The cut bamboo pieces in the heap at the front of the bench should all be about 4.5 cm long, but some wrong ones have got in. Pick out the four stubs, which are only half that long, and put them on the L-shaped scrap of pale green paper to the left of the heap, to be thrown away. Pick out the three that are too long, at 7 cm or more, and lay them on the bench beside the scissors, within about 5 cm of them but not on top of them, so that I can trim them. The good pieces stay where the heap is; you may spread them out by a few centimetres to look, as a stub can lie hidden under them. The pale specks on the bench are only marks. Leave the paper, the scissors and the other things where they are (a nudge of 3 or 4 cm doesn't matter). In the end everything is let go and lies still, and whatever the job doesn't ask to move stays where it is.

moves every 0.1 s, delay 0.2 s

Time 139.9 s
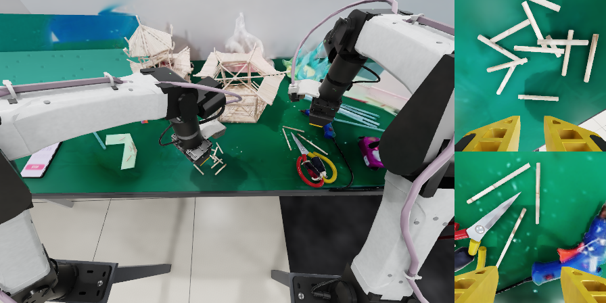C560 R564609341496600503534499594046 L478618314498600502573503432017

L525505493498503499500
L521501495
L516501497
L512502496
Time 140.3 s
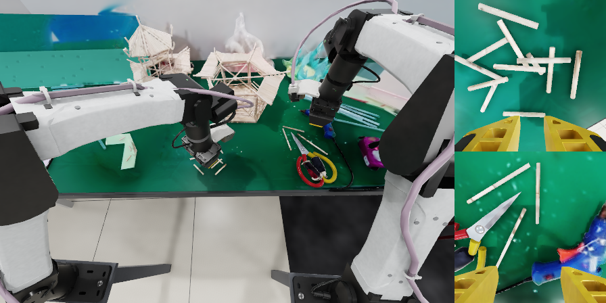C560 R564609341496600503534499594046 L483622314497600501571503429018

L511503496
L510505495
L510507495
L508508494
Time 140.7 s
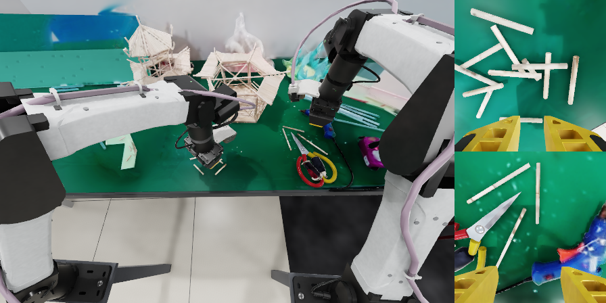C560 R564609341496600503534499594046 L484623314497600501571503429018

L506507492
L505506491
L506504492
L506504492
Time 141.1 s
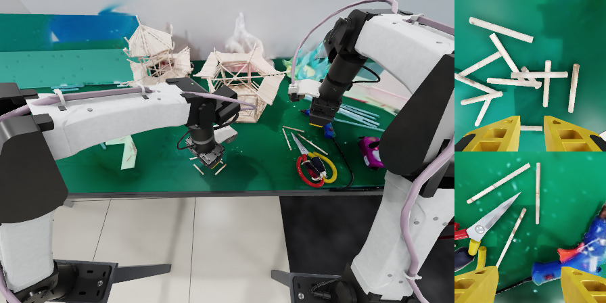C560 R564609341496600503534499594046 L485625315498600501571502429018

L507503492
L506503493
L503501496
hold
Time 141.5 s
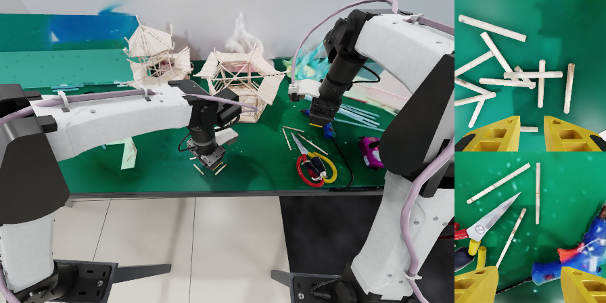C560 R564609341496600503534499594046 L486625313498600500570502429018

hold
hold
L499506500
L499513500500501500500
L498515499
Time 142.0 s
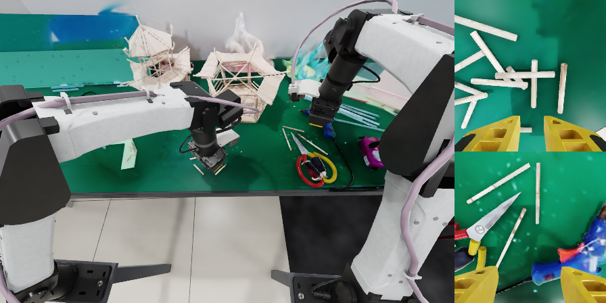C560 R564609341496600503534499594046 L486626313498600500571501429018

L497515498
L498512499
L498509499
L499506500
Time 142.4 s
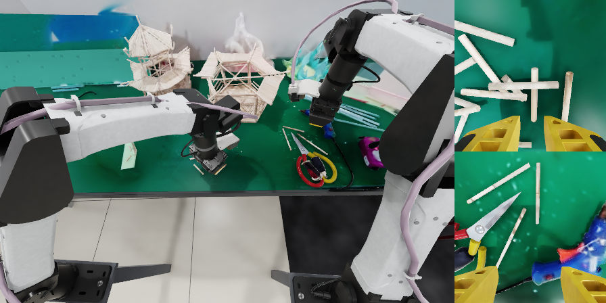C560 R564609341496600503534499594046 L486630312499600500571501429018

L499505500
L498504500
L498504500
L498504500
L498504500
L499504500
L498504500
L498504500
L499504499
L499504500
L498504500
L498504500500501501495
L498504499500501501495
L498504500500501501495
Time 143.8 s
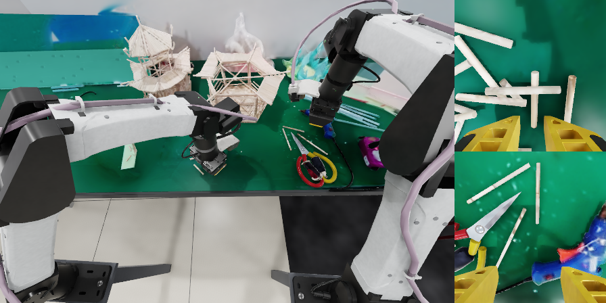C560 R564609341496600503534499594046 L486631312499600500571501429017

L498504499500501501495
L497504499500501501495
L497504499499501501495
L496504498499500502495
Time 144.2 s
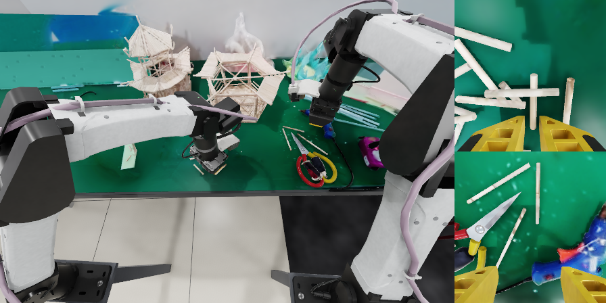C560 R564609341496600503534499594046 L487631313500600500570500429009

L496504498
L497504498
L497504497
L497504497
L500502494499500501508
L504499491
L507500488
L510500485
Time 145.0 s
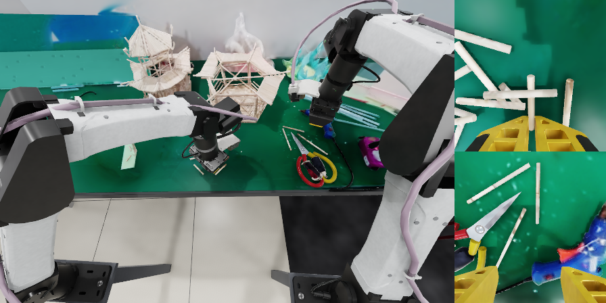C560 R564609341496600503534499594046 L487631313500600501570501429003

L510500485
L509500486497499500500
L508500488496499499500
L508500490497499498500
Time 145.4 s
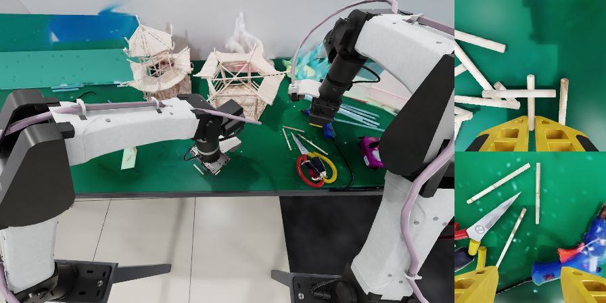C560 R564609341496600503534499594046 L488631312498600503569504428003

L508500491497500498500
L507500490496500498500
L507500490496500499514
L507500490496500499508
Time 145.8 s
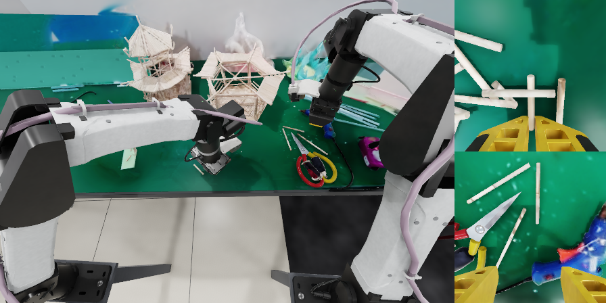C560 R564609341496600503534499594046 L488631312497600504570504429003

L508500490497500498500
L508500491497500498500
L507500492497500498500
L507500492497500498500
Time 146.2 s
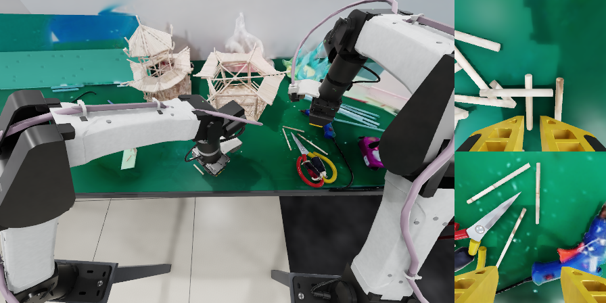C560 R564609341496600503534499594046 L488631311497600503570504428011

L507500492497500498500
L508493493498500497500
L510486494499500495500
L512477495501500493500
L513468497502500492500
L513458499504500490500
L513448504507499488500
L510448510508506490521
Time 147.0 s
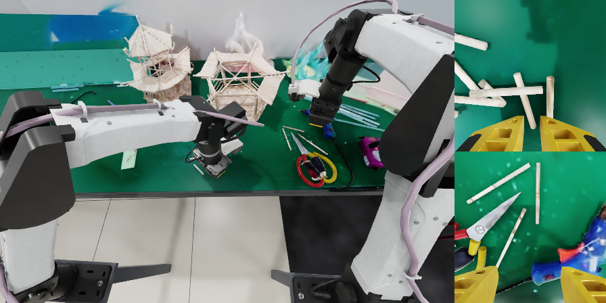C560 R564609341496600503534499594046 L489631310499600501569502428011

L508451514507514492521
L506459517506521494511
L509461521507524494500
L509464523507526494500
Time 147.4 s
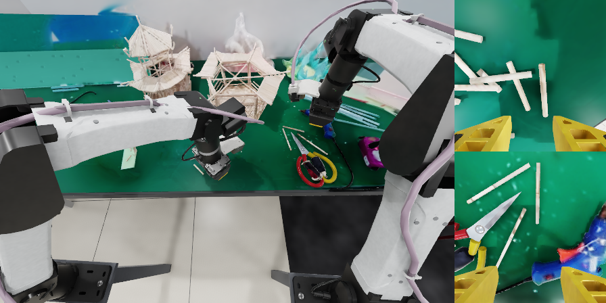C560 R564609341496600503534499594046 L489627309501600501564500423031

L505469525506526496500
L502476525505526497500
L502479525505526497500
L502480523505526497500
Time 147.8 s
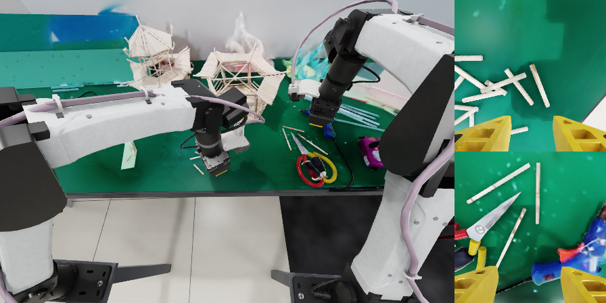C560 R564609341496600503534499594046 L490622311502600501542500409032

L503480523505526497500
L503482522505527497500
L503484521505527497500
L503486519505527498500
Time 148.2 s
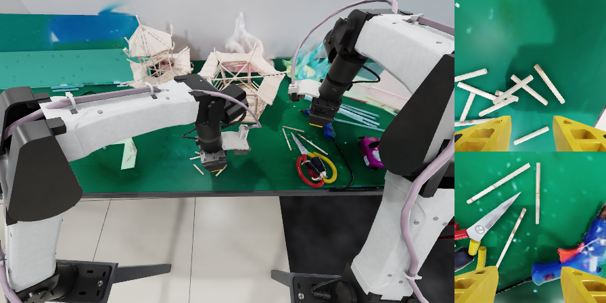C560 R564609341496600503534499594046 L490623314500600499517499401032

L503486518505526498500
L503486517505526498500
L502487517505526498500
L502487517506519498500
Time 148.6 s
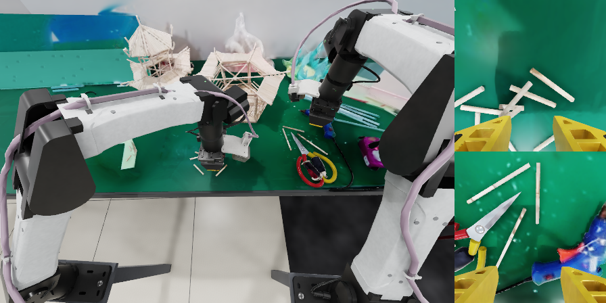C560 R564609341496600503534499594046 L490626315498600497490497401032

L502487517506512497500
L502487517506507497500
L502488515506504497500
L502489515506502497500
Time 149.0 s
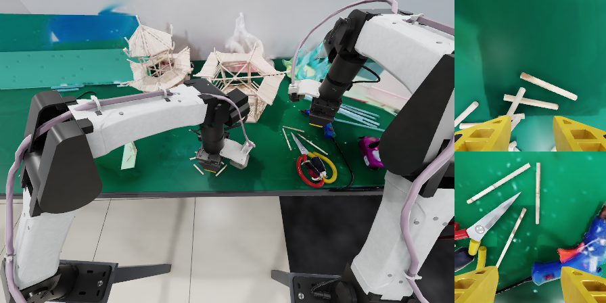C560 R564609341496600503534499594046 L489628315496600497472496404032

L501488515505501497500
L499487513504500498500
L499487512504500498500
L500486513505499497500
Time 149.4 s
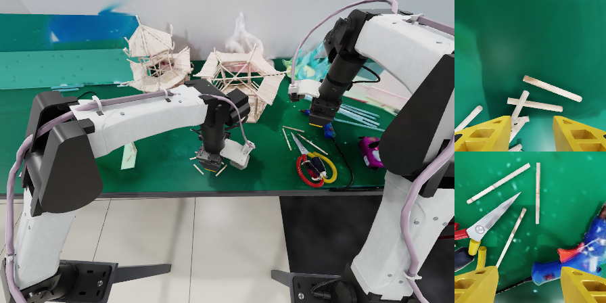C560 R564609341496600503534499594046 L490629315496600498468497405032

L500485513505499497500
L500485512505499497500
L500486511504499498500
L502486508504499497500
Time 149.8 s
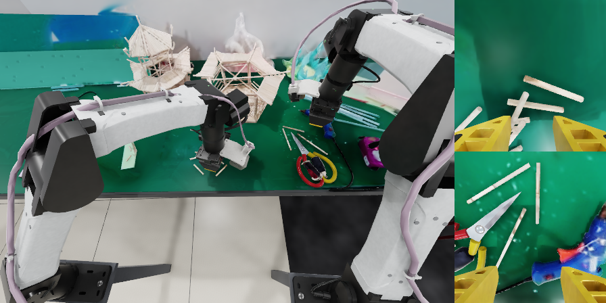C560 R564609341496600503534499594046 L490629316496600498468497405032

L505486505503500497500
L506487503503500497500
L505487502502500497500
L504490501
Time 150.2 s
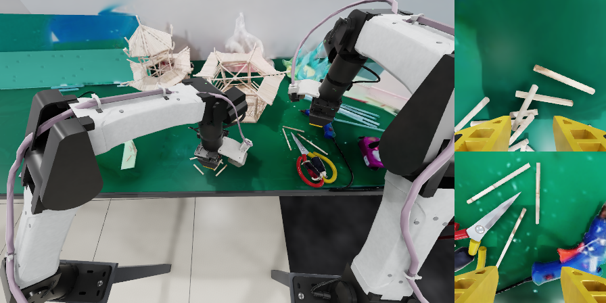C560 R564609341496600503534499594046 L489628318496600499469498405032

L503494500
L501498499
L500501498
L500501498
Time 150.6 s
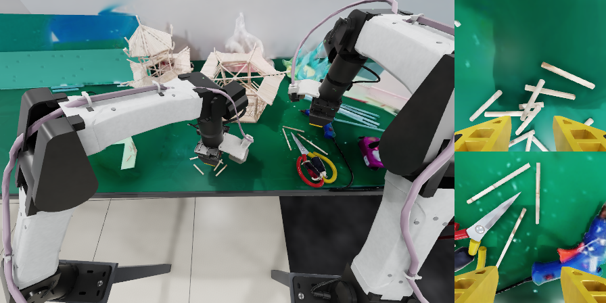C560 R564609341496600503534499594046 L490625319499600502469501405032

L500501498
L501501498
L501501498
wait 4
L498504500500507500500
L497506500500515501500
L495511499500515501500
L495517498500512501500
L493520496499507502500
